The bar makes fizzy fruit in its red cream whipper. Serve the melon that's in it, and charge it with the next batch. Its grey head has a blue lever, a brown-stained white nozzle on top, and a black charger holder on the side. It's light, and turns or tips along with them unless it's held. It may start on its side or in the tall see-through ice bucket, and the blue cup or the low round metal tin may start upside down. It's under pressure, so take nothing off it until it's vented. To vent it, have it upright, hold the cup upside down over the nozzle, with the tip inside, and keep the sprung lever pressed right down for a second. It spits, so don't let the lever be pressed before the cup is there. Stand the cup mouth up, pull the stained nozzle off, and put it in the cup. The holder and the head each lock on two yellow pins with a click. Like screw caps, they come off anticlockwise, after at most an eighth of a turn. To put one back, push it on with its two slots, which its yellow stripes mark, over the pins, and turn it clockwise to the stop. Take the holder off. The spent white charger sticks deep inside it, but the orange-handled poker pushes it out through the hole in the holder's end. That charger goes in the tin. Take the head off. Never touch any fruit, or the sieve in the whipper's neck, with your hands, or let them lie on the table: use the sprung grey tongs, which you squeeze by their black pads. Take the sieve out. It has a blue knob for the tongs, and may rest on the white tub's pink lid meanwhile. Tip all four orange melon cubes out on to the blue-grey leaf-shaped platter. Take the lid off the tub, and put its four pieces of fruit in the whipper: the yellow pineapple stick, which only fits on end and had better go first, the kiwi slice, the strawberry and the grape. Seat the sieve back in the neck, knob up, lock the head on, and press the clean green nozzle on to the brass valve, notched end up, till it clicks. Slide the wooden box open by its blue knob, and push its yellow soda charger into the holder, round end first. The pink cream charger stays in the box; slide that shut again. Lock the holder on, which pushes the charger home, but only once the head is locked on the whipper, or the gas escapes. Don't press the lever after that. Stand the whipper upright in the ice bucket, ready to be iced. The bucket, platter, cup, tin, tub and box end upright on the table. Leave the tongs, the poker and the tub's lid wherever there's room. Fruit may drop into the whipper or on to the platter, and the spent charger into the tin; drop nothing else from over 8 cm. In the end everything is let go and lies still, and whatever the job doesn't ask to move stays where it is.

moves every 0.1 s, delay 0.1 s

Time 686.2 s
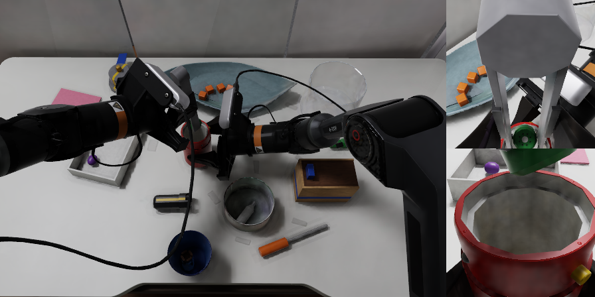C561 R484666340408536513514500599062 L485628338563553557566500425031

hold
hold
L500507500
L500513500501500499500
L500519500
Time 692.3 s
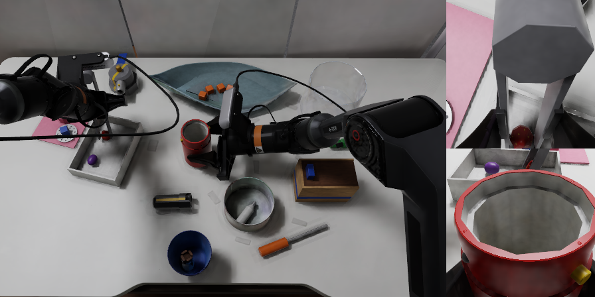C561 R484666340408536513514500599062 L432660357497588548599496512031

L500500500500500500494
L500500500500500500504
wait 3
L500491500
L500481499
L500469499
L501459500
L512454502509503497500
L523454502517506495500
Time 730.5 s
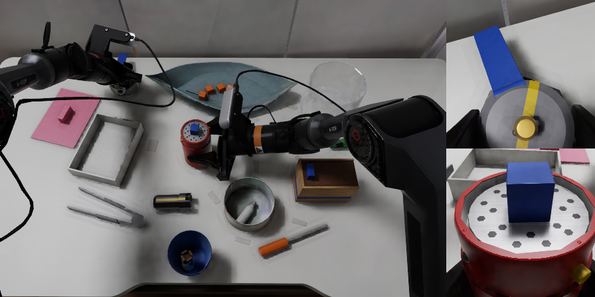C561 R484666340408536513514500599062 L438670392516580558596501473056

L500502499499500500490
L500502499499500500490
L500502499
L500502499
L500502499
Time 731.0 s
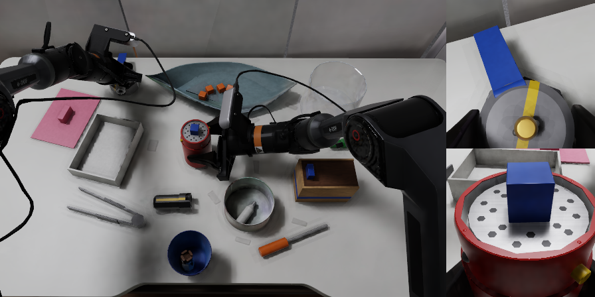C561 R484666340408536513514500599062 L438670392516580558596501473056

L500502498
L500502498
L500501498
L500501498
L500502498
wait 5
L500490499
L500479498
L498461494498494496490
L495443492497489493490
L491429491497481490490
L487423489497476488490
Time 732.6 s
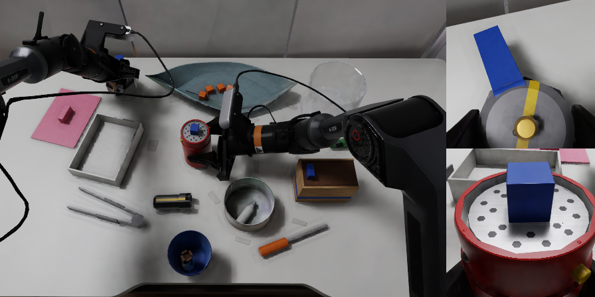C561 R484666340408536513514500599062 L437661386515585551598494482056

L503435490501482490490
L520448491505491492490
L547460487509503494490
L566468479510510494490
L575468473512513493490
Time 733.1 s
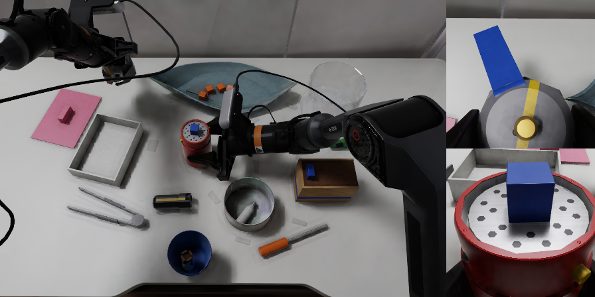C561 R484666340408536513514500599062 L447646378518584551598485492056

L576464472513513492490
L569464467513515493490
L564465463512517494490
L552471454508527500490
L543476448504536505490
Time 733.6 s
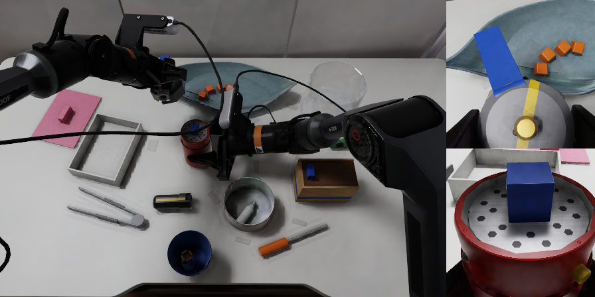C561 R484666340408536513514500599062 L475640360535580549592481466056

L533479447502540507490
L529481447501540506490
L519489464502528502490
L512495481503516500490
L506502495504506498490
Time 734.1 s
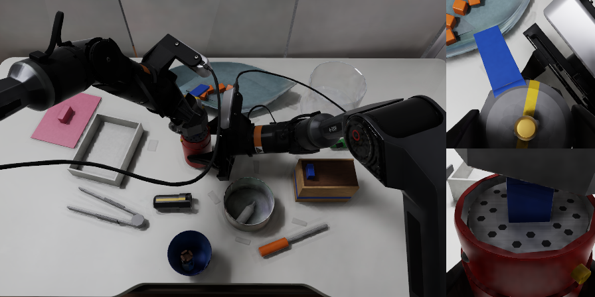C561 R484666340408536513514500599062 L485639342547584527568486428056

L503505502504501498490
L503501505504499497490
L503496507504499497490
L503494507504499498490
L502493506503498498490
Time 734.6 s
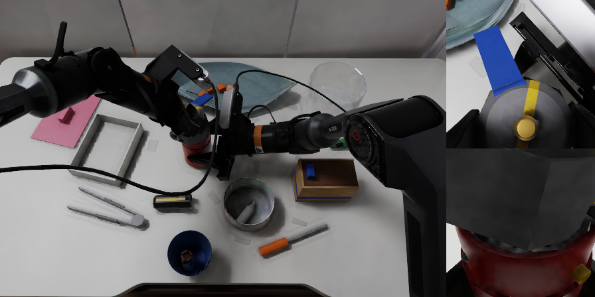C561 R484666340408536513514500599062 L485641341548584526566486426056

L502493506503498498490
L502493506503498498490
L502494506503499498490
L501495504
L501495503
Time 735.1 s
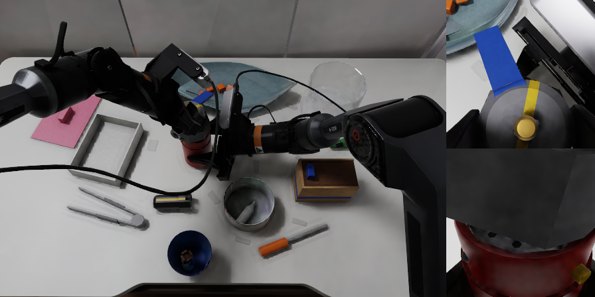C561 R484666340408536513514500599062 L486641342549583528567486427056

L500497502
L500497501
L500497501
L500498501
L500498501
L500498501
L500498501
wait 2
L501499501
L502499501499500501490
L502501501
L502505500
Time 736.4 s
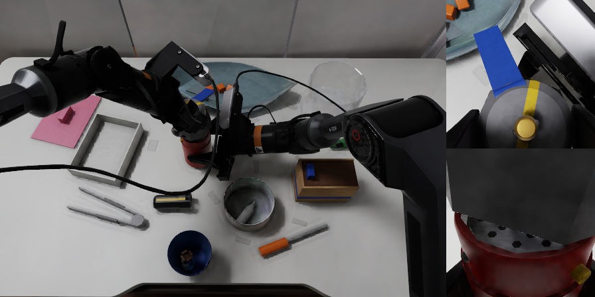C561 R484666340408536513514500599062 L486639343549582530567487427056

L501511497
L501514496
L502515494
L503515492
L503515490502501503490
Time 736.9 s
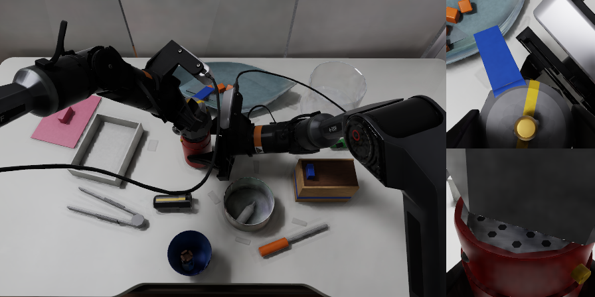C561 R484666340408536513514500599062 L486640343549582530567487427056

L503515490506501504490
L502512492505501503490
L501509494508501504490
L501512494509501504490
L501512495507501504490
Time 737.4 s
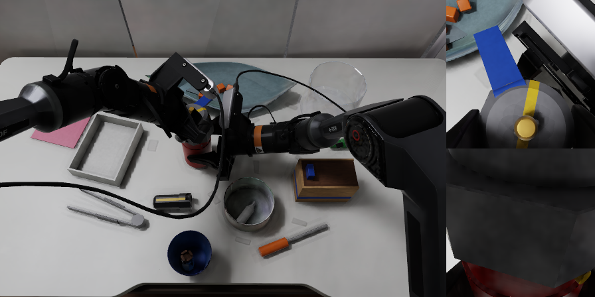C561 R484666340408536513514500599062 L487643341547580538567496426056

L501514496504501503490
L500518497501501503490
L500519497500501503490
L500522498
L500500500500500500490
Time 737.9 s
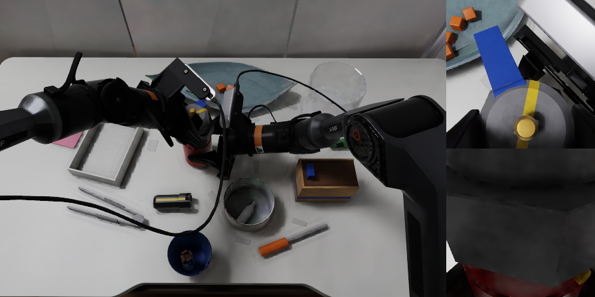C561 R484666340408536513514500599062 L487642341547578542567500426056

hold
L500503500
L500503500
L499500501495500500490
L498498503490500500490
L497496504486501500490
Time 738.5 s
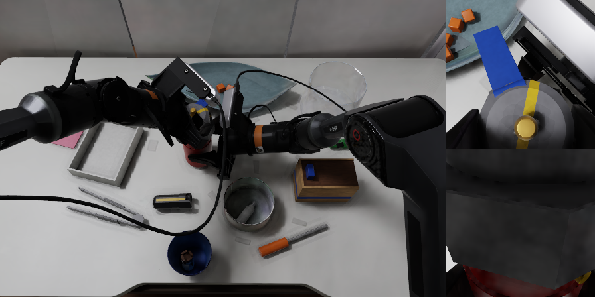C561 R484666340408536513514500599062 L488641341548578539566497425056

L495498504484501500490
L495503500488501501490
L496506498492501502490
L497508497495500502490
L498508497496500502490
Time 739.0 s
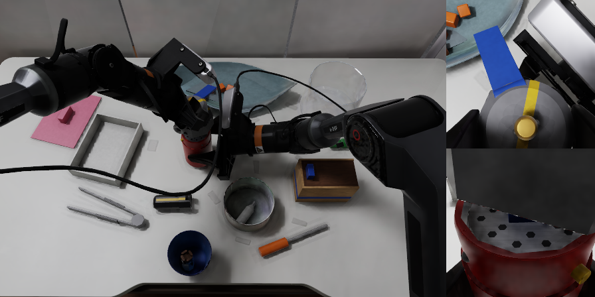C561 R484666340408536513514500599062 L487639343549582530566488426056

L498507498497500502490
L498507498497501501490
L499506498
L499503499
hold
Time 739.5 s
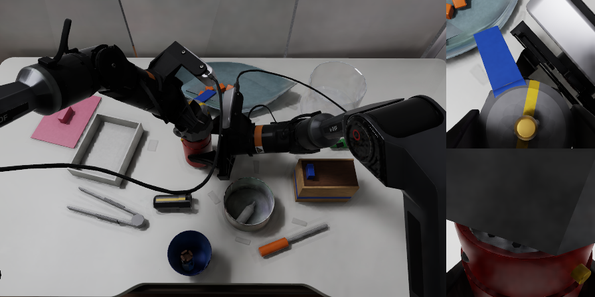C561 R484666340408536513514500599062 L487641342548583527566486426056

hold
hold
hold
hold
L501503500
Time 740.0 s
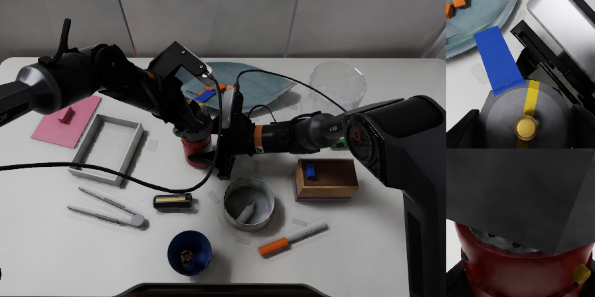C561 R484666340408536513514500599062 L487640342548583527566486426056

L500506500501499500490
L500508501
L499510501
L499509501
L499509498
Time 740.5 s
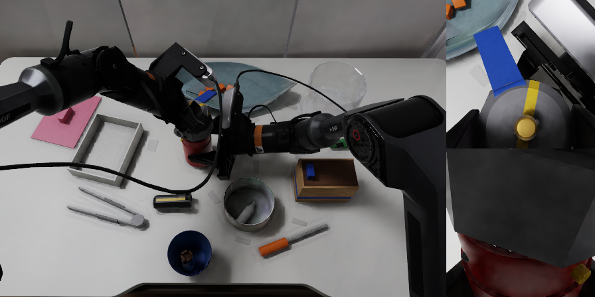C561 R484666340408536513514500599062 L487642342548583528566486426056

L499509496
L500509494503499501490
L501509493506499501490
L502506493506500501490
L501507494509500503490
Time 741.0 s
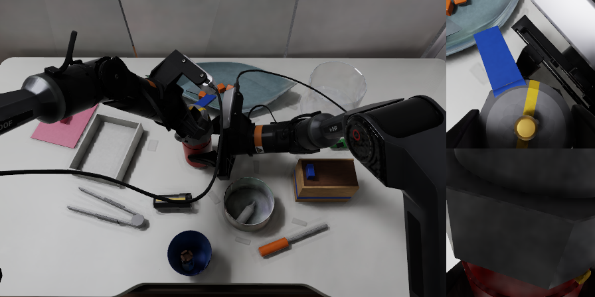C561 R484666340408536513514500599062 L487645341548582531567489426056

L501507495512500504490
L501506495511500503490
L500508497507500502490
L500510498504500502490
L500511498503500502490
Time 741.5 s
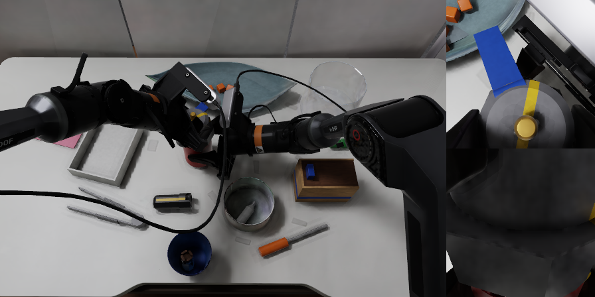C561 R484666340408536513514500599062 L487646340546580540567499426056

L500513499
L500515499
L499514499
L499509499
L499509499
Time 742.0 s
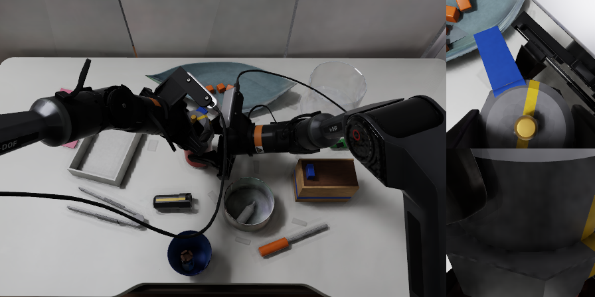C561 R484666340408536513515500599062 L487647340546579541566500425056

L499509499
L499509499
L499509499
L499509499
L499509499
L499509499
L499509499500506501490
L499509499500512501490
L500508498500519502490
L501508497500524502490
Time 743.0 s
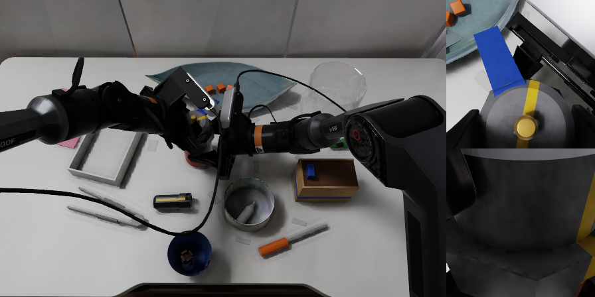C561 R484666340408536513515500599062 L487647340550579536558500419056

L501508496500527502490
L500507496501529502490
L501506496500529502490
L500506496500529502490
L500506496500526502490
